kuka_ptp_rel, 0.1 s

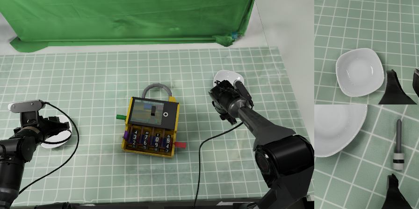R joints 17 106 -68 -23 55 100, 357 -258 67, 16 -29 -94, -91 -40 -3, 35. L joints 7 55 -41 0 41 0, 264 326 197, 64 8 -77, 12 -99 0, 26. Camera -1 -1 860, 44 0 -90, 0 -100 0

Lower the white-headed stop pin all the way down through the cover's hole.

R: PTP_REL {A1 0.00, A2 -0.05, A3 -0.01, A4 -0.03, A5 0.20, A6 -0.01}
R: GRIP(34.9)
L: GRIP(27.4)
